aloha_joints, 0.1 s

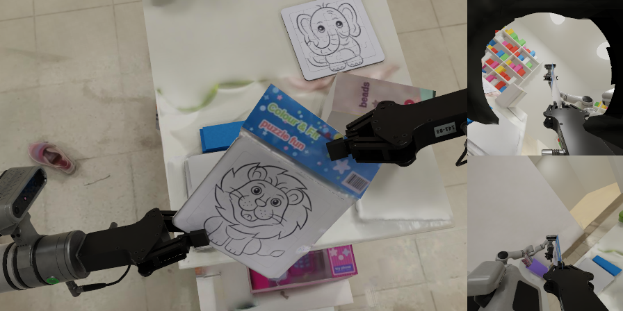R joints 40 72 -76 -63 -53 -101 159, 339 -111 268, -3 95 -31, 72 -19 -66, 3. L joints -26 -96 110 53 26 92 -111, 295 35 181, -2 -97 25, -73 19 66, 19. Camera 197 13 749, 30 -5 -95, -17 -99 0
[-0.455, -1.674, 1.915, 0.926, 0.448, 1.608, -1.942, 0.31, 0.694, 1.262, -1.325, -1.102, -0.917, -1.758, 2.772, 0.05]

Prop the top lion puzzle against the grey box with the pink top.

[-0.449, -1.645, 1.905, 0.849, 0.435, 1.701, -1.924, 0.81, 0.698, 1.240, -1.319, -1.055, -0.909, -1.794, 2.752, 0.00]
